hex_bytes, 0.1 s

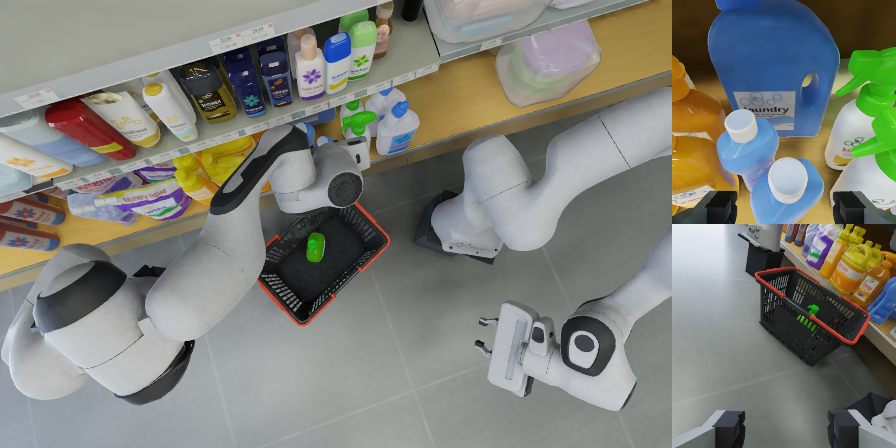R 357 897 -106, -67 67 31, 13 -31 94, 45. L -31 854 360, -17 76 62, 97 0 26, 55. Camera 1062, 0 98 18, 100 0 0

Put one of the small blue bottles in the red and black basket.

8008008008008008006CA7FE8018468008008004C4
